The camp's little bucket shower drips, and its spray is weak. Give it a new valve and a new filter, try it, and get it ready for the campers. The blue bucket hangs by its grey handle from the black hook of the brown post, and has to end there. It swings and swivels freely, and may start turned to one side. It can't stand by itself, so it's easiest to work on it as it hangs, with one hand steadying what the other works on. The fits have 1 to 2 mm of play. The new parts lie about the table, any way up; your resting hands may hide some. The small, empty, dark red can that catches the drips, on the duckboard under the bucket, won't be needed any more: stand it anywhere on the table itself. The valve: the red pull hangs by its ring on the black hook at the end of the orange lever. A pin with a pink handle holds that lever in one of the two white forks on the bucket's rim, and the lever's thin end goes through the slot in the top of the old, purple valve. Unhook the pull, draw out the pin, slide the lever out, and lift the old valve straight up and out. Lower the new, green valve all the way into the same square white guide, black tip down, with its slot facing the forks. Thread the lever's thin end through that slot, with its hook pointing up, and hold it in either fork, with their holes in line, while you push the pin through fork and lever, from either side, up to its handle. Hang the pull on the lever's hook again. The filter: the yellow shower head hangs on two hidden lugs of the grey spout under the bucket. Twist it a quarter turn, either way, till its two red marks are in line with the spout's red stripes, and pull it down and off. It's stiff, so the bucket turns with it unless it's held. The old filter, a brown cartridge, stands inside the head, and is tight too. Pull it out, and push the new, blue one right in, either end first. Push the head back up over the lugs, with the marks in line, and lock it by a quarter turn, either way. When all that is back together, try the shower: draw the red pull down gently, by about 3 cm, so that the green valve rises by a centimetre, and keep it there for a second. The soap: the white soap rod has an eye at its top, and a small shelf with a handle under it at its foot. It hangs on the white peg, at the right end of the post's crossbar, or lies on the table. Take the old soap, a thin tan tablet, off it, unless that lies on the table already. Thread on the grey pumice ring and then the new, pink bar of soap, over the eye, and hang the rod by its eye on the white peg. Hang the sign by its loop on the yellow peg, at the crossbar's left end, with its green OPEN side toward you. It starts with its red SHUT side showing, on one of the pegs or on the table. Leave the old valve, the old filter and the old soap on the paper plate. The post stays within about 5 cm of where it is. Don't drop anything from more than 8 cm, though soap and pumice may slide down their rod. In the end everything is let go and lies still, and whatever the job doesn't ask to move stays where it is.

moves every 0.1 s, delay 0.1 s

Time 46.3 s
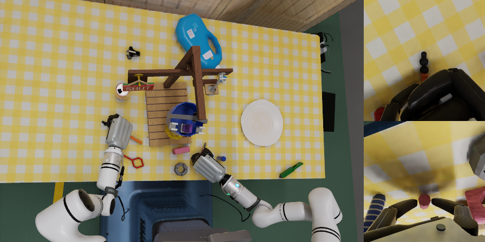C575 R586756236517585550405500532032e659673196 L500755261480597515550497587025e477658209

R500500500500500500521 L500500500500500500539
R500500500500500500512 L500500500500500500529
R500500500500500500505 L500500500500500500513
hold
hold
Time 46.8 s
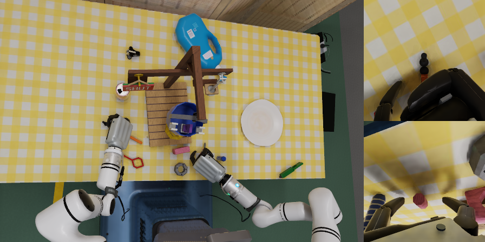C575 R586756236517585550405500532060e660671196 L500755261480597515550497587070e477656209

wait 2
R497487493 L500490500
R495474486 L500480500
R499462494495503506500 L503473503499500497500
R506457506491505511500 L507472503498499493500
R509459516492505511500 L508479503497499491500
R509465517492504510500 L509487503496499491500
